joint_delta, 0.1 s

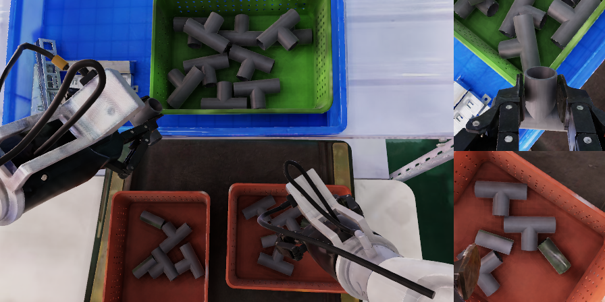R joints 103 -68 -88 78 -110 -64 114, 527 -72 226, 33 20 -92, 59 -81 3, 87. L joints -115 50 70 -76 102 68 -74, 634 166 429, 60 -30 -74, -70 -65 -30, 23. Camera 455 18 896, 26 8 -96, 6 -100 -6

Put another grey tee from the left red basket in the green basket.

R464505488511464524526501 L527517499492558443431477
